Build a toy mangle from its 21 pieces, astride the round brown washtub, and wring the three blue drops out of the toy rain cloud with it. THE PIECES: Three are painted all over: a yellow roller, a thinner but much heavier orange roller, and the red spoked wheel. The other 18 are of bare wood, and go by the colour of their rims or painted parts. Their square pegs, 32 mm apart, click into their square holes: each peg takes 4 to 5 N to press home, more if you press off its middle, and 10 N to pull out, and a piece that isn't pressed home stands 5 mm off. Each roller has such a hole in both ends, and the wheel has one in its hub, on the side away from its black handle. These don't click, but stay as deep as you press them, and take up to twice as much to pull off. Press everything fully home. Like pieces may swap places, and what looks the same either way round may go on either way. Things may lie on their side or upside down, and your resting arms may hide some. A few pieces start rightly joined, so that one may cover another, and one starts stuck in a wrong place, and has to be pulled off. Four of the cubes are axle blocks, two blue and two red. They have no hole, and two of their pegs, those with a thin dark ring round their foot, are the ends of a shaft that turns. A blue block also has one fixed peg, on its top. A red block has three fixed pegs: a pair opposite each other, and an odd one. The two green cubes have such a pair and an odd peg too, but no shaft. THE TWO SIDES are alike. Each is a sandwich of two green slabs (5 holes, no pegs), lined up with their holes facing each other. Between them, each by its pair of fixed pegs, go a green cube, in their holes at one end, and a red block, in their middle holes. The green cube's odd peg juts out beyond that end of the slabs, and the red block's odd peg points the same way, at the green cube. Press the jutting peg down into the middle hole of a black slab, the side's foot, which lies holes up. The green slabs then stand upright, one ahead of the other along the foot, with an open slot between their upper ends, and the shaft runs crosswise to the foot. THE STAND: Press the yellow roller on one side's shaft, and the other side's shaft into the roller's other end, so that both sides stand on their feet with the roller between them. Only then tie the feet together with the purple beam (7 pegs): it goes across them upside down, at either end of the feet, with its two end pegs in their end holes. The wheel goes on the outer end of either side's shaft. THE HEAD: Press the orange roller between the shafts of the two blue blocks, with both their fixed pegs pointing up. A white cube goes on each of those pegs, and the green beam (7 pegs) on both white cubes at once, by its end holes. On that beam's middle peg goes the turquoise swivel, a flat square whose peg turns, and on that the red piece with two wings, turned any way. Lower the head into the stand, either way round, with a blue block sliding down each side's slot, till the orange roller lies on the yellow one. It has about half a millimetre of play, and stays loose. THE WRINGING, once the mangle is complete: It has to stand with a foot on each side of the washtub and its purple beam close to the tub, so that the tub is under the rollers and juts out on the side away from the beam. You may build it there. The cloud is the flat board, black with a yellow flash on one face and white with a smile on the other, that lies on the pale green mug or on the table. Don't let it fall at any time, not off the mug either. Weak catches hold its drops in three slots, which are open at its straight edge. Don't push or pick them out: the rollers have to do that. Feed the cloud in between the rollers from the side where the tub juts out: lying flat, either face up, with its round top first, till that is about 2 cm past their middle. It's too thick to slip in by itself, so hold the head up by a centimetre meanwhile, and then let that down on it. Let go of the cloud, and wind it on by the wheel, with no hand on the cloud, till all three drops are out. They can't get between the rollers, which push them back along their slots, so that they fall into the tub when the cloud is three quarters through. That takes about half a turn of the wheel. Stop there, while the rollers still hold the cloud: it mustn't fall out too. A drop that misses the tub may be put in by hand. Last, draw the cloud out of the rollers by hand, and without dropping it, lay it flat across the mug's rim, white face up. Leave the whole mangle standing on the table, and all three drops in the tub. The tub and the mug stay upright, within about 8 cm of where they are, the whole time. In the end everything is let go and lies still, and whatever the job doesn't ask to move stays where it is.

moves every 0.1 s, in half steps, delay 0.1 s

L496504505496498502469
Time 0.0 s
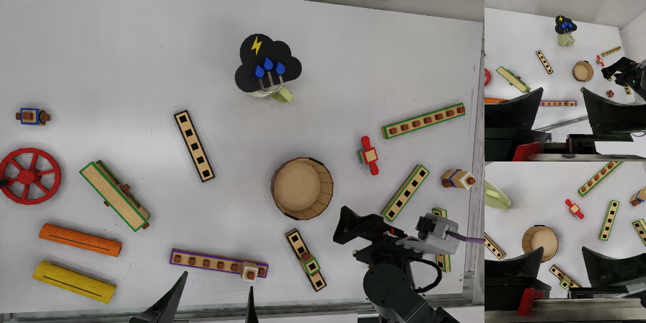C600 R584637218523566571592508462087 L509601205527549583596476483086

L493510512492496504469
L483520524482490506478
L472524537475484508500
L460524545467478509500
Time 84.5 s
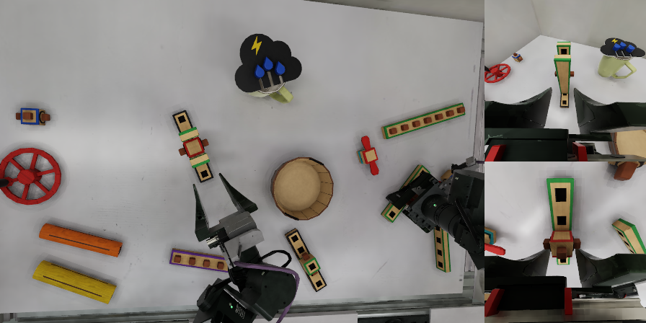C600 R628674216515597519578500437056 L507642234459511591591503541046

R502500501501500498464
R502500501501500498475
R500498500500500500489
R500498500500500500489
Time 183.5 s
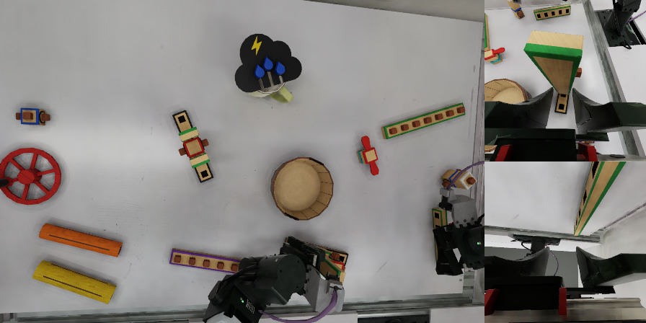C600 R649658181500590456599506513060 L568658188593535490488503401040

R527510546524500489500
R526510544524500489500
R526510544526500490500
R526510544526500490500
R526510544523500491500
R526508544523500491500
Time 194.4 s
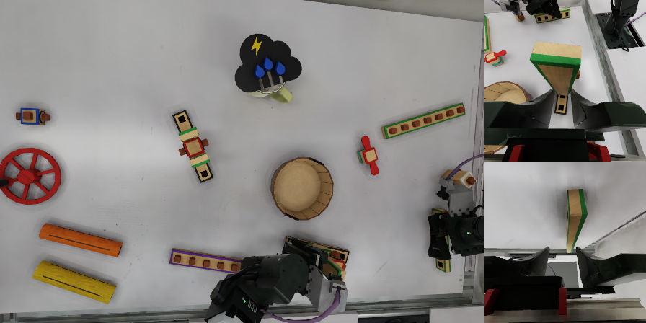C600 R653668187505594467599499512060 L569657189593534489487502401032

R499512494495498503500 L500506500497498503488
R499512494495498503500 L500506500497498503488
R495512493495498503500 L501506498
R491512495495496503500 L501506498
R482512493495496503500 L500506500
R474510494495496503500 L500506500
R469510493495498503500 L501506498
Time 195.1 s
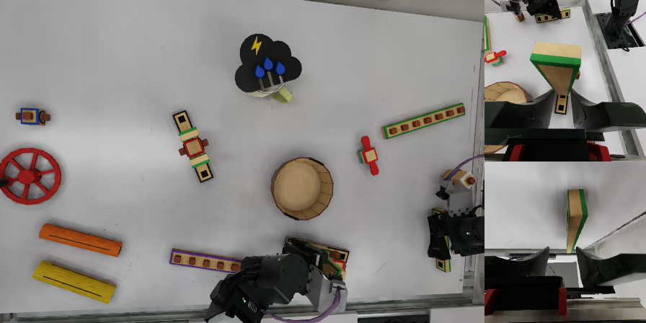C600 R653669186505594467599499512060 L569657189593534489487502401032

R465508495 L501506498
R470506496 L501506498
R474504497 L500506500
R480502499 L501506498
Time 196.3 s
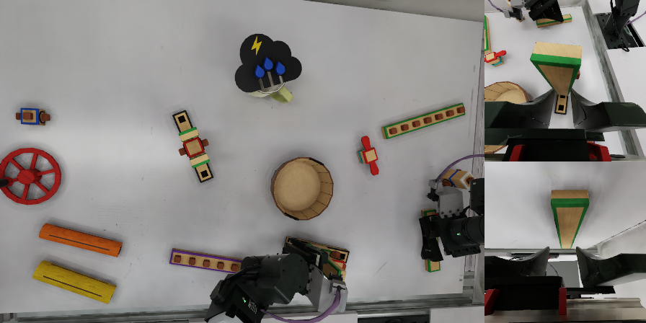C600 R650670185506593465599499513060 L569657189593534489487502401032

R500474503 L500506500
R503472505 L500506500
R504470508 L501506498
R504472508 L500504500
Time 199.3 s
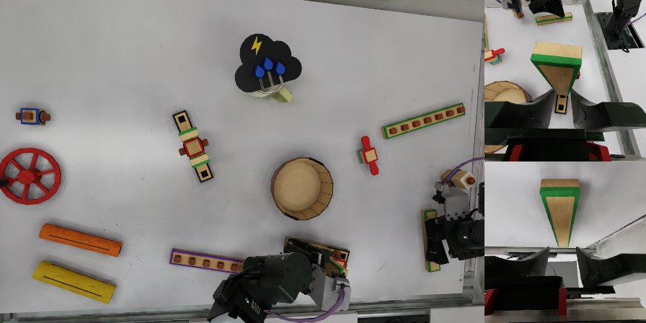C600 R652669184505594466599499513060 L570657189593536489488500401032

R500542487 L486526491492498509490
R500538487 L486526491492498509490
R499536489 L486526491492498509490
R499536489 L486526491492498509490
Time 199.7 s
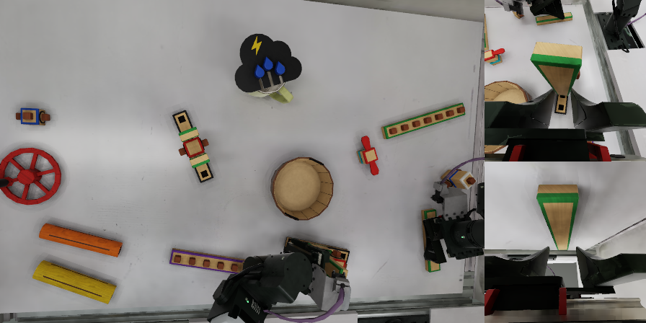C600 R652671184505594468599499513060 L570657189593536489488500401032

R499534486493502502500 L486526491492498509490
R497532485493502502500 L486526491492498509490
R496528483493502502500 L486526491492498509490
R496528483493502502500 L488524490494498508490
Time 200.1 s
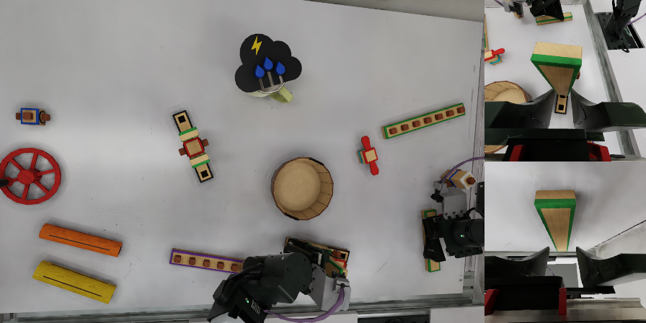C600 R653672185505595468599499513060 L570657189593536489488500401032

R496526483493502502500 L489522491494500508490
R496526483493502502500 L489522491494500508490
R496526483493502502500 L489522491494500508490
R496526483493502502500 L489522491494500508490
R496526483493502502500 L489522491494500508490
R496522486494502501500 L489522491494500508490
R498514493 L489522491494500508490
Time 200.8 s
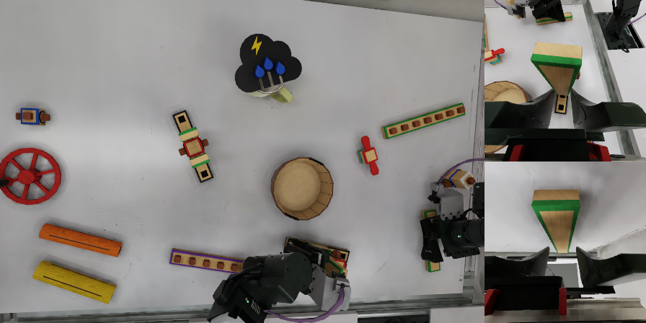C600 R652674183505594466599500513060 L570657189593536489488500401032

R500506500 L489522491494500508490
L489522491494500508490
L489522491494500508490
L489522491494500508490
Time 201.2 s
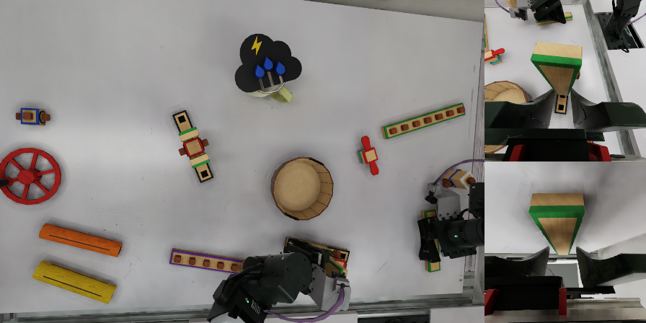C600 R652675183504594465599500513060 L570657189593536489488500401032

L489522491494500508490
R499500504 L489522491494500508490
R495502509500498500500 L489522491494500508490
R494502513 L489522491494500508490
R495500519 L490522490494500508490
R498498519 L490522490494500508490
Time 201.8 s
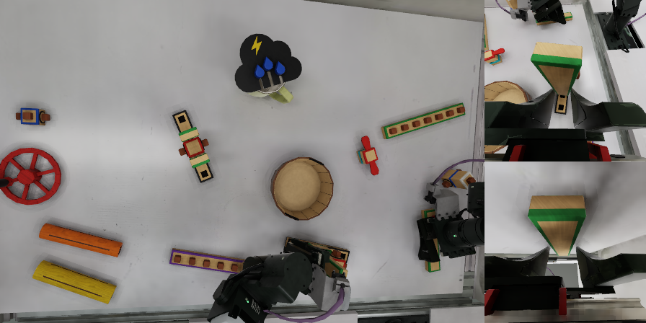C600 R652675182504593465599500513060 L570657189593536489488500401032

R498496522504500501500 L489522491494500508490
R498494522 L489522491494500508490
R498494522 L489522491494500508490
R498494522 L489522491494500508490
R498494522 L489522491494500508490
R499494520 L489522491494500508490
R499494520 L489522491494500508490
R498494519 L489522491494500508490
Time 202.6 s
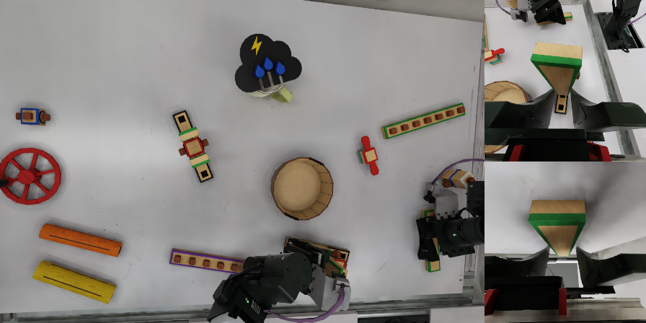C600 R652676183504593464599501513060 L570657189593536489488500401032

R498494519 L489522491494500508490
R499494520 L489522491494500508490
R498494519 L489522491494500508490
R499494520 L489522491494500508490
R498494519 L489522491494500508490
R498494519 L489522491494500508490
R498494519 L489522491494500508490
R498494519 L489522491494500508490
R498494519503500500460 L489522491494500508490
R497496516503500500460 L490522490494500508490
R498496509500500500472 L490522490494500508490
R497496500500500500489 L489522491494500508490
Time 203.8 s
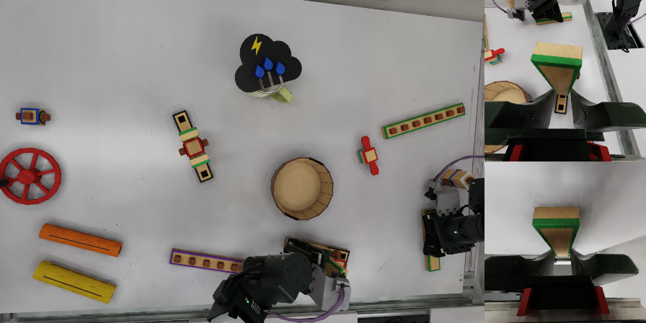C600 R652675185504594466599501513031 L570657189593536489488500401032

R497496500500500500489 L489522491494500508490
R499496502500500500489 L489522491494500508490
L489522491494500508490
L489522491494500508490
L489522491494500508490
L489522491494500508490
L489522491494500508490
L489522491494500508490
L489522491494500508490
L489522491494500508490
R498498496 L489522491494500508490
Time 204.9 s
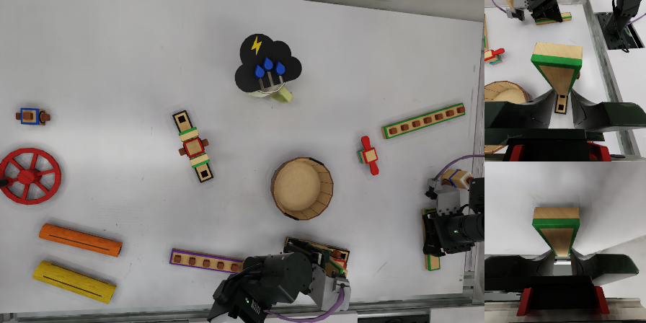C600 R652675186504594467599501513031 L570657189593536489488500401032

R498498496 L489522491494500508490
L489522491494500508490
L489522491494500508490
L490522490494500508490
R500484497 L490522490494500508490
R500470497 L489522491494500508490
R501436508506498502490 L489522491494500508490
R504406521515496504490 L489522491495500506490
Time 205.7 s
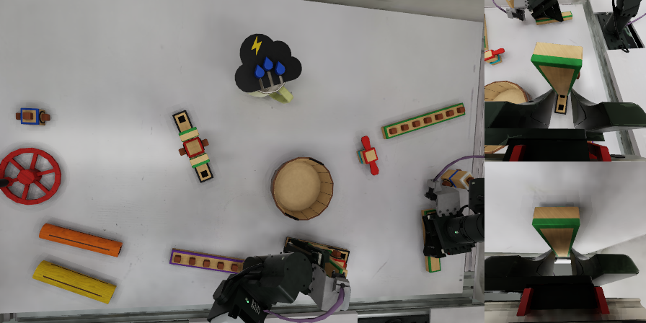C600 R652674185503593465599502512031 L570657189593536489488500401032

R499384536529488508490 L489522491494500508490
R494376542538480513490 L489522491494500508490
R485384537540472517490 L489522491494500508490
R481394533540468520490 L489522491494500508490
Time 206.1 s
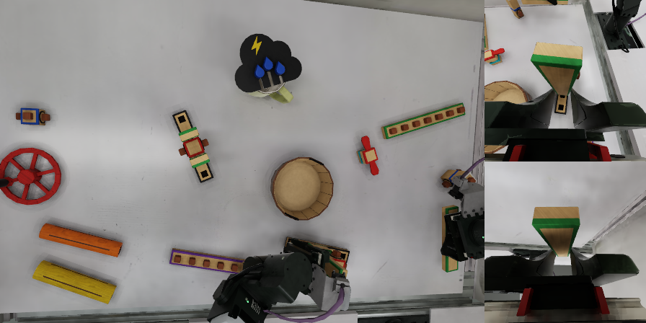C600 R651658191502598479599502516031 L570657189593536489488500401032

R476404529540464520490 L489522491494500508490
R474406528543464520490 L489522491494500508490
R473408527544462518490 L489522491495500506490
R473408527547460515490 L489522491494500508490
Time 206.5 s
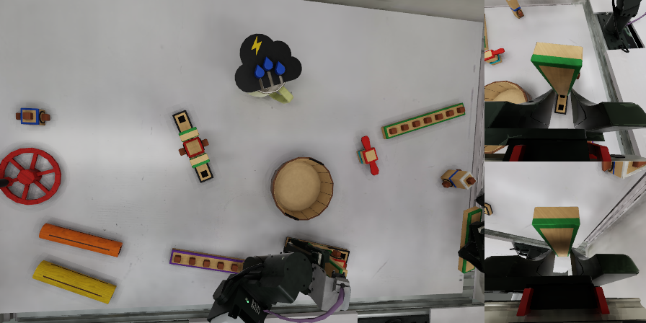C600 R648644196495600497595505531031 L570657189593536489488500401032

R473410524548460514490 L489522491494500508490
R471410523550460512490 L490522490494500508490
R468412520550458512490 L490522490494500508490
R468412520551458511490 L489522491495500506490
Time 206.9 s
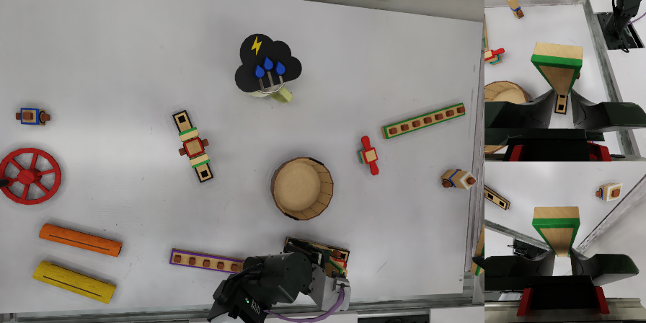C600 R643631197488598515588504547031 L570657189593536489488500401032

R465414518551456508490 L489522491494500508490
R463416516551456508490 L489522491494500508490
R460418514552456506490 L489522491494500508490
R459418513552456506490 L489522491495500506490
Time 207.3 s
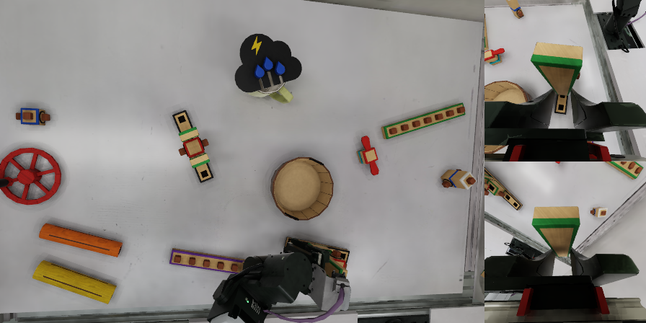C600 R638620197479593531578496563031 L570657189593536489488500401032

R457420511553456505490 L489522491494500508490
R456420513553454505490 L489522491494500508490
R453424510553454505490 L489522491494500508490
R453426510554454503490 L489522491494500508490
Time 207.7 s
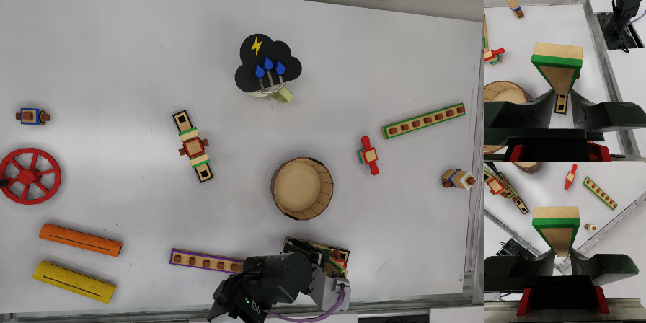C600 R632610196470585544565485574031 L570657189592536489488500401032

R450432508554454503490 L489522491494500508490
R447434508554452503490 L489522491494500508490
R464452512542466503490 L489522491494500508490
R482472519526478503490 L490522490495500506490
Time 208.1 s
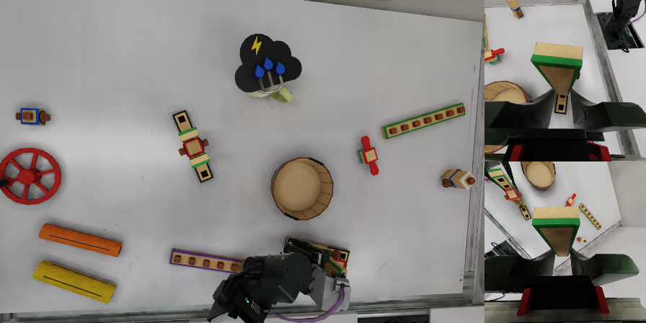C600 R625602194459574553551470581031 L570657189592536489488500401032

R495486522516488503490 L490522490494500508490
R499492523512492502490 L489522491494500508490
R501490521512494502490 L489522491494500508490
R499490520512496502490 L489522491494500508490
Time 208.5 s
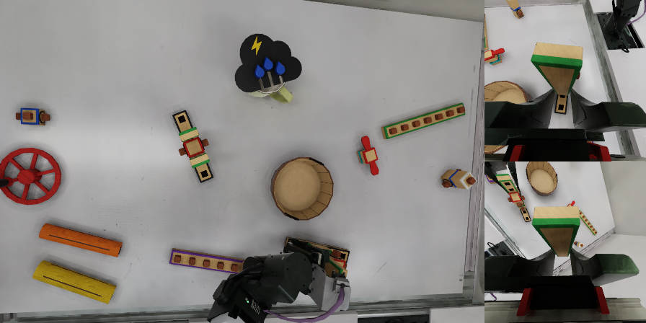C600 R624600194456572554547467582031 L570657189592536489488500401032

R499490520512496502490 L489522491494500508490
R499490520512496502490 L489522491494500508490
R499490520512496502490 L489522491495500506490
R499490520512496502490 L489522491494500508490
R499490520512496502490 L489522491494500508490
R499490520512496502490 L489522491494500508490
R499490520512496502490 L489522491494500508490
R500490518512496502490 L489522491494500508490
R502492517510496500490 L489522491495500506490
R503494513507498501490 L489522491494500508490
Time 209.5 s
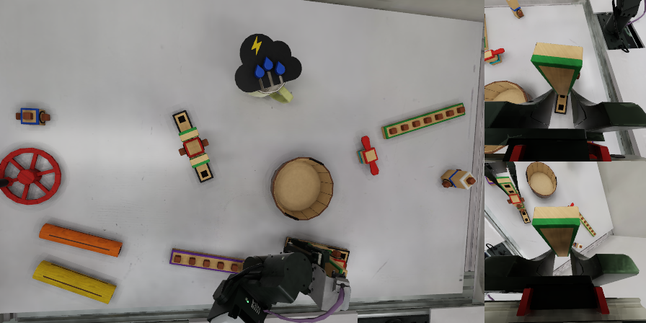C600 R623600195455570555546466582031 L570657189592536489488500401032

R502498510 L489522491494500508490
R504498508 L489522491495500506490
R504500508 L490522490495500506490
R504500508 L489522491495500506490
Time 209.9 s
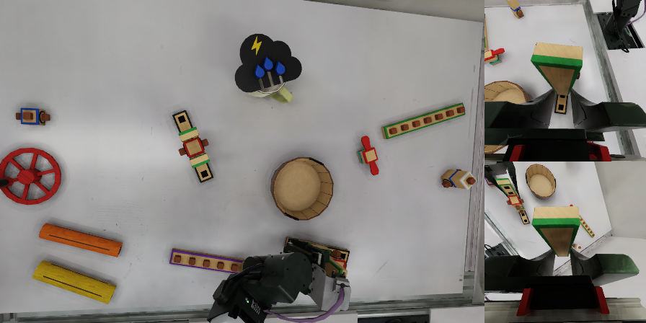C600 R623599196454569556546465582031 L570657189592536489488500401032

R504500508 L489522491494500508490
R504500508 L489522491494500508490
R504500508 L489522491495500506490
R504500508 L489522491495500506490
R503502505 L489522491494500508490
R503502505 L489522491494500508490
L490522490494500508490
L489522491495500506490
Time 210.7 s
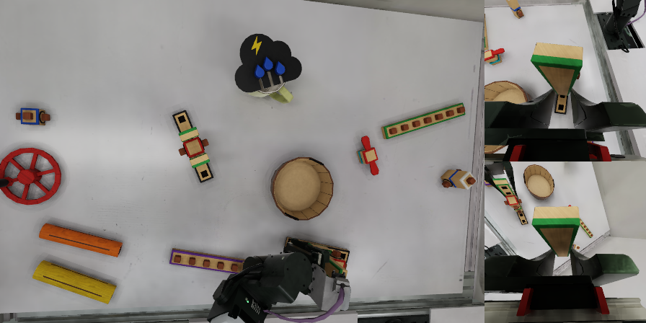C600 R623599197455569557546463581031 L570657189592536489488500401032

L489522491495500506490
L489522491494500508490
L490522490494500508490
L490522490494500508490
L489522491495500506490
L489522491495500506490
L489522491495500506490
R483490496512486502490 L489522491494500508490
R467480493524474502490 L489522491494500508490
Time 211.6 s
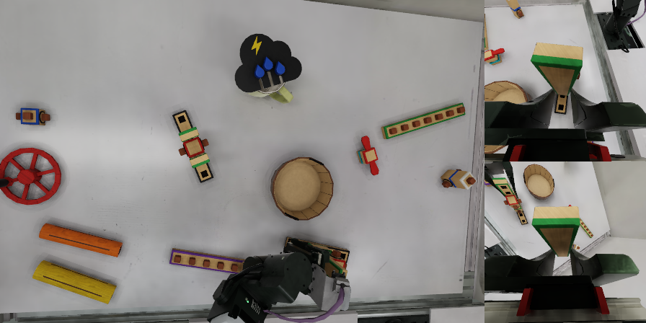C600 R623599197454569556545463581031 L570657189592536489488500401032

R449478492532462505490 L489522491495500506490
R438474491539456506490 L489522491494500508490
R431490495538452513490 L489522491494500508490
R429510504536450516490 L489522491494500508490
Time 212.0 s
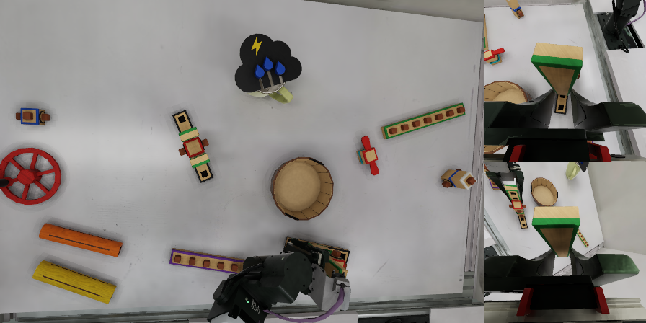C600 R618598196444560556534455583031 L570657189592536489488500401032

R437538511523456522490 L489522491495500506490
R443552516517462524490 L489522491495500506490
R450558516511468524490 L489522491495500506490
R456562513504474524490 L489522491494500508490
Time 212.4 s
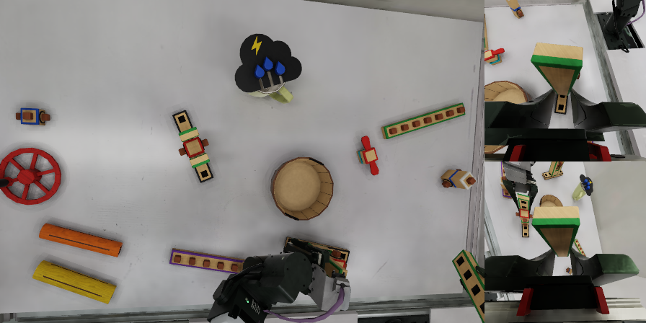C600 R610607197428550548524452585031 L570657189592536489488500401032

R460564511499480523490 L490522490494500508490
R464570506494484523490 L489522491495500506490
R471546504496488517490 L489522491495500506490
R473546498493490515490 L489522491494500508490
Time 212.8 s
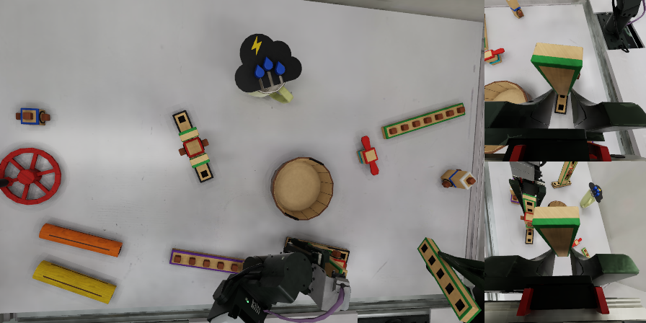C600 R606620198419543540522458588031 L570657189592536489488500401032

R469550493490492515490 L490522490494500508490
R466570485482492519490 L489522491495500506490
R472556487482494516490 L489522491495500506490
R473552486480496515490 L489522491495500506490
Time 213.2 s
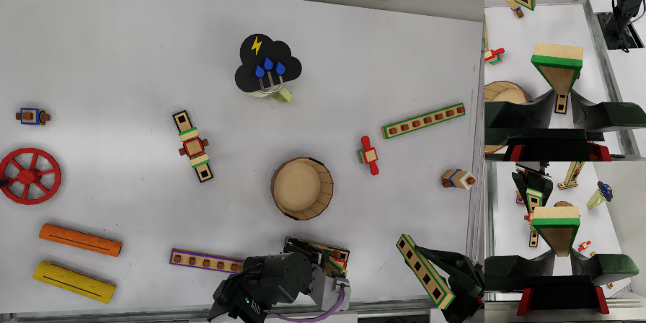C600 R603631197416540535521465591031 L570657189592536489488500401032

R470554480480496515490 L489522491494500508490
R464570471473496517490 L489522491494500508490
R471554476477498515490 L489522491494500508490
R471550476476500514490 L489522491495500506490
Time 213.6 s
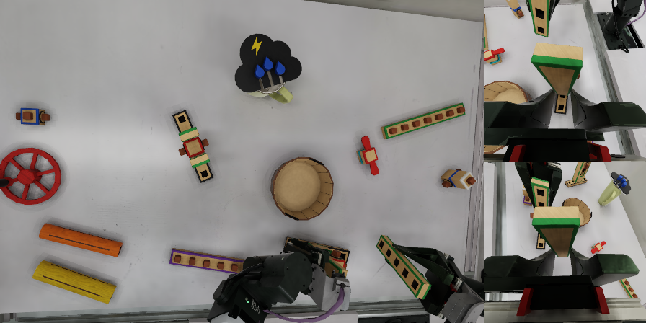C600 R600642194413539530521475595031 L570657189592536489488500401032

R467548471477500512490 L489522491495500506490
R462558461473498514490 L489522491495500506490
R468544469477498512490 L489522491494500508490
R469532477480500512490 L490522490494500508490
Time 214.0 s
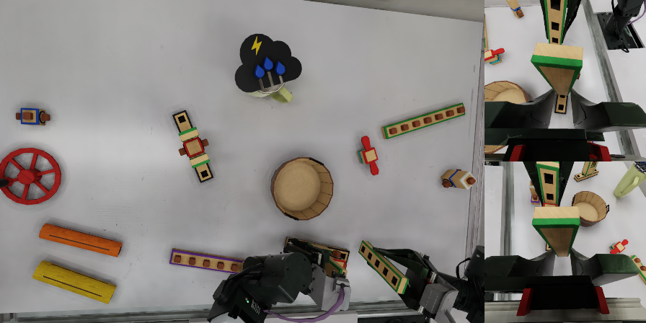C600 R596652189411539525522487597031 L570657189592536489488500401032

R468522482483500512490 L490522490495500506490
R465522476483500512490 L489522491495500506490
R469518477484500510490 L489522491495500506490
R476510485488502508490 L489522491494500508490
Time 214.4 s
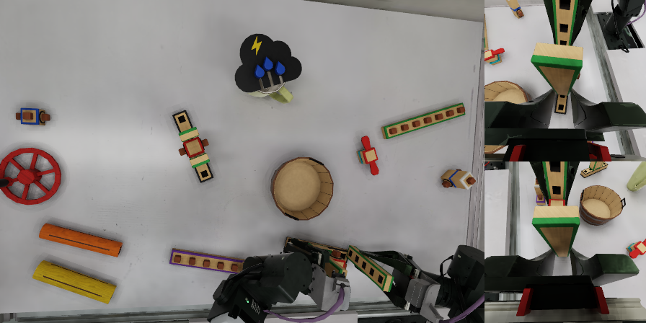C600 R592657186410537522522494597031 L570657189592536489488500401032

R477510487486502504490 L489522491494500508490
R477510487486502501490 L489520491495500506490
R477512487486500501490 L489522491495500506490
R480512489487502500490 L489522491495500506490
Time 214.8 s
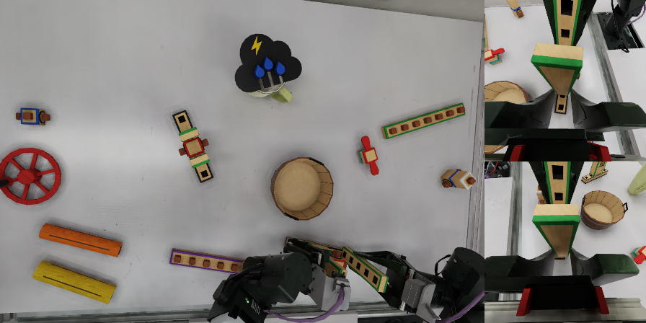C600 R589657186408533522522496598031 L570657189592536489488500401032

R484514492488502498490 L489522491495500506490
R484514492487504497490 L489522491494500508490
R487516494488504495490 L489522491494500508490
R492516494489504494490 L489522491495500506490
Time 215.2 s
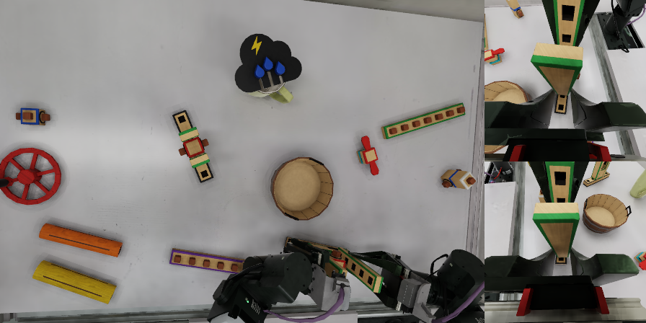C600 R586657185407531520521497598031 L570657189592536489488500401032

R497516495491506492490 L490522490495500506490
R501516496491506492490 L490522490495500506490
R502516494491504492490 L489522491494500508490
R502516494491504492490 L489522491494500508490
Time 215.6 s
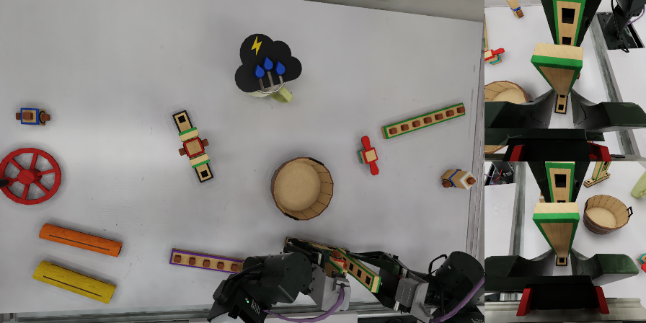C600 R585657185407531520521498598031 L570657189592536489488500401032

R502516494491504492490 L489522491494500508490
R502516494491504492490 L489522491495500506490
R502516494491504492490 L489522491495500506490
R502516494491504492490 L489522491495500506490
R502516494491504492490 L489522491495500506490
R502514494491504492490 L489522491494500508490
R502514494491504492490 L489522491494500508490
R502514494492504494490 L489520491495500506490
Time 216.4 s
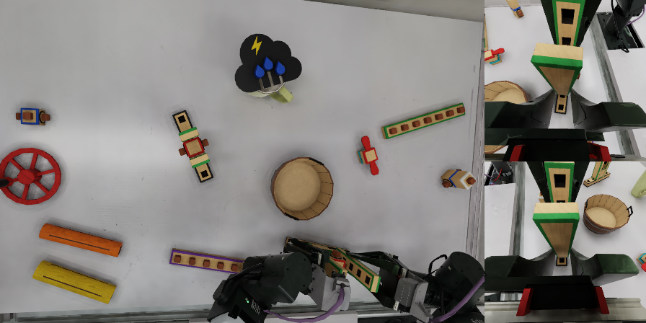C600 R585657185407531521521498598031 L570657189592536489488500401032

R502514494492504494490 L489522491495500506490
R504514495492502494490 L489522491495500506490
R505514494494502495490 L490520490495500506490
R505514494494502495490 L490520490495500506490
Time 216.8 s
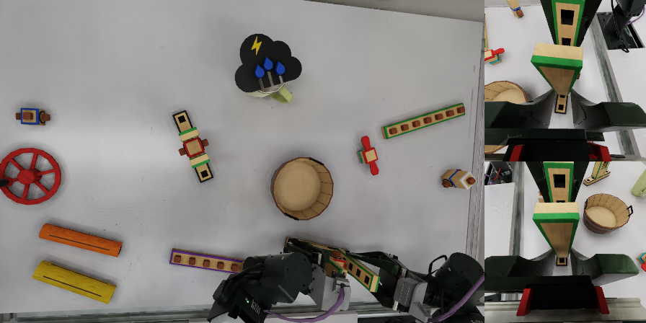C600 R585657185408532521522499598031 L570657189592536489488500401032

R504514493493502496490 L490520490495500506490
R504514493493502496490 L489522491495500506490
R504514493493502496490 L489522491495500506490
R504514493494502495490 L489520491495500506490
R505514494494502495490 L489520491495500506490
R505514494494502495490 L489520491495500506490
R505514494494502495490 L489520491495500506490
R504514493493502496490 L489522491495500506490
R504514493493502496490 L489522491495500506490
R502512494493502496490 L489520491495500506490
R502514494493502496490 L490520490495500506490
R502512494494502495490 L490520490495500506490
R504512493493502496490 L489520491495500506490
R504512493493502496490 L489520491495500506490
R502512494494502498490 L489522491495500506490
R502512494495502496490 L490522490495500506490
R502512494495502496490 L489520491495500506490
R504512493493502496490 L489520491495500506490
R504512493493502496490 L489520491495500506490
R502510494494502498490 L489520491495500506490
R501508496497504500490 L489522491495500506490
R497504497500508503490 L489522491495500506490
R491502498502510507490 L490520490495500506490
R488502498501508506490 L490520490495500506490
R486504501499506504490 L489522491495500506490
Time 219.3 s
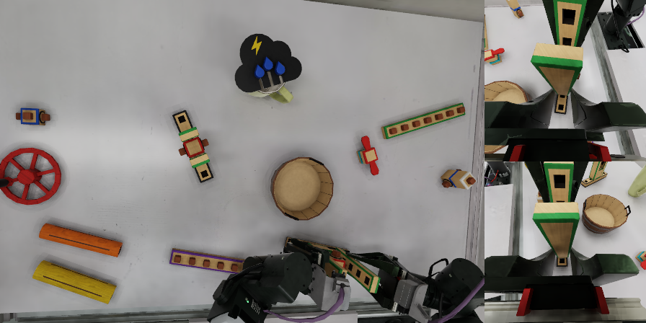C600 R584657185408530524525497597031 L570657189592536489488500401032

R490504502 L489520491495500506490
R493504502 L489520491495500506490
R496504502 L489520491495500506490
R497504500 L489520491495500506490
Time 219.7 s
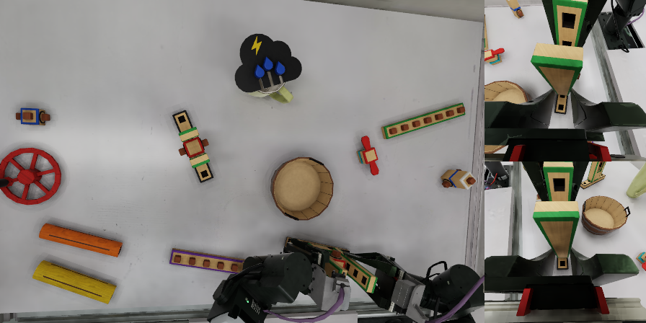C600 R583657186408529526526498596031 L570657189592536489488500401032

R498504499 L489520491495500506490
R498504499 L490520490495500506490
R498504499 L490520490495500506490
R498504499 L489522491495500506490
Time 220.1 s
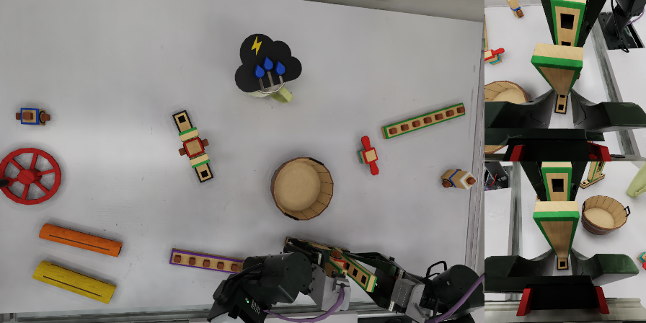C600 R583657186408529526527499596031 L570657189592536489488500401032

R498504499 L489520491495500506490
R500504497 L491520492495500506490
R500504497 L489520491495500506490
R500504497 L489520491495500506490
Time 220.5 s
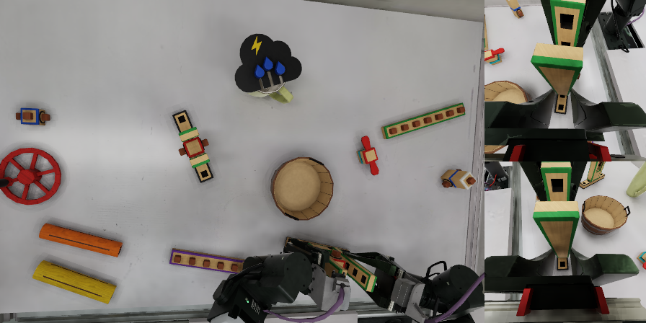C600 R582657186408529526527499596031 L570657189592536489488500401032

R500504497 L489520491495500506490
R500504497 L490522490495500506490
R500504497 L490520490495500506490
R500504497 L489520491495500506490
R500504497 L491520492495500506490
R500504497 L491520492495500506490
R500504497 L489520491495500506490
R500504497 L489520491495500506490
R500504497 L489522491495500506490
R500504497 L490520490495500506490
R500504497 L489520491495500506490
R500504497 L489522491495500506490
L489520491495500506490
R500504497 L490520490495500506490
R500504497 L490520490495500506490
R500504497 L489522491495500506490
R500504497 L491520492495500506490
R500504497 L489520491495500506490
R500504497 L489520491495500506490
R500504497 L489520491495500506490
R500504497 L489520491495500506490
R500504497 L489520491495500506490
R500504497 L489520491495500506490
R500504497 L490520490495500506490
R500504497 L490520490495500506490
R500502497 L490520490495500506490
R497500497501498498490 L491520492495500506490
R497500497 L491520492495500506490
L491520492495500506490
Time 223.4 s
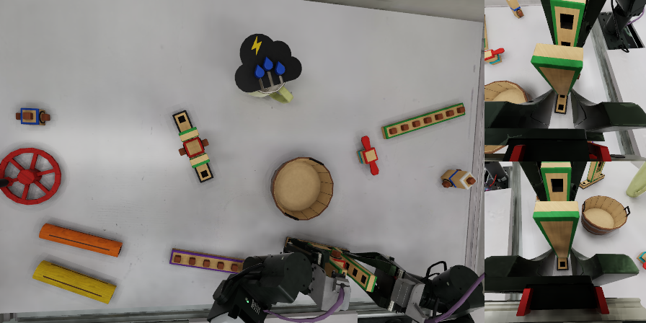C600 R582657186408529526527499596031 L570657189592536489488500401032

L489520491495500506490
L489520491495500506490
L489520491495500506490
L489520491495500506490
L489520491495500506490
L489520491495500506490
L490520490495500506490
L490520490495500506490
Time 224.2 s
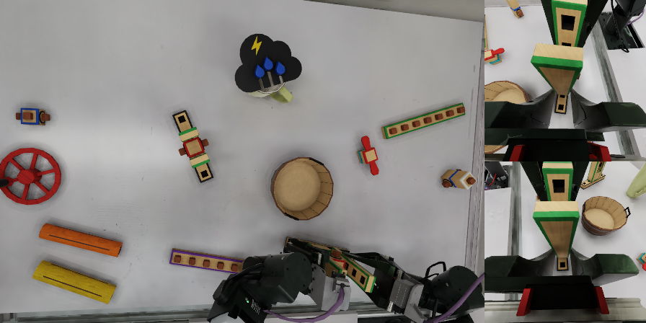C600 R582657186408529526526498596031 L570657189592536489488500401032

L489520491495500506490
L491520492495500506490
L491520492495500506490
L489520491495500506490
L489520491495500506490
L489520491495500506490
L490520490495500506490
R498500499 L489520491495500506490
R498500499499498502490 L489520491495500506490
L491520492495500506490
L490520490495500506490
R493500499497496500490 L490520490495500506490
R489500501497494500490 L489520491495500506490
R485502503494492501490 L491520492495500506490
R482502503494490501490 L491520492495500506490
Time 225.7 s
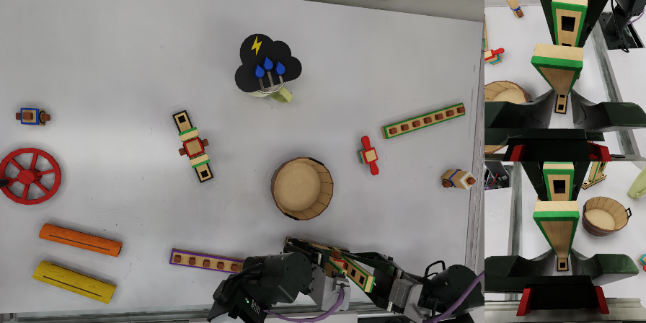C600 R581657186408530524525498597031 L570657189592536489488500401032

R485502503494492501490 L491520492495500506490
R486502501496492499490 L489520491495500506490
R489500501497494500490 L495514488496502505490
R486494501502494501490 L500508484496504502490
